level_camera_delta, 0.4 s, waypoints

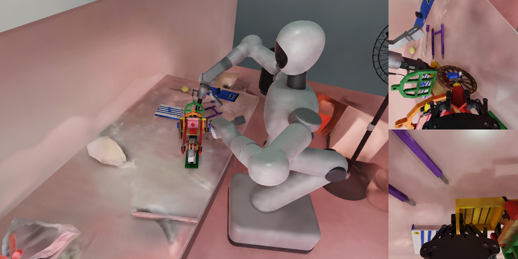R 4 960 1230, -27 96 -5, -5 -7 -100, 5. L 105 866 990, -5 63 78, 38 73 -57, 25. Camera 1016, 0 66 75, 100 0 0

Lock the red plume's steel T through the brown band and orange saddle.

R500500500500500500495 L480479482491523526475
